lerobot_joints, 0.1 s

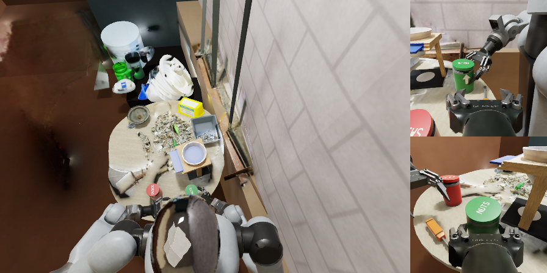R joints -105 73 12 120 -15 -14 -32, 254 34 49, 50 71 -50, 82 -58 0, 71. L joints -58 42 142 -117 -16 -13 51, 171 119 87, 18 -89 -43, -98 -20 1, 83. Camera -13 -34 1281, 45 -1 -89, -2 -100 1
{"right_j1.pos": -105.2, "right_j2.pos": 72.8, "right_j3.pos": 11.7, "right_j4.pos": 119.8, "right_j5.pos": -15.3, "right_j6.pos": -13.7, "right_j7.pos": -31.7, "right_grip.pos": 70, "left_j1.pos": -58.0, "left_j2.pos": 41.9, "left_j3.pos": 141.8, "left_j4.pos": -116.6, "left_j5.pos": -15.9, "left_j6.pos": -13.4, "left_j7.pos": 51.1, "left_grip.pos": 82}

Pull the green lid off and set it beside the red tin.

{"right_j1.pos": -105.2, "right_j2.pos": 72.8, "right_j3.pos": 11.7, "right_j4.pos": 119.8, "right_j5.pos": -15.3, "right_j6.pos": -13.7, "right_j7.pos": -31.7, "right_grip.pos": 29, "left_j1.pos": -58.9, "left_j2.pos": 41.2, "left_j3.pos": 140.4, "left_j4.pos": -121.0, "left_j5.pos": -17.5, "left_j6.pos": -8.1, "left_j7.pos": 50.1, "left_grip.pos": 83}
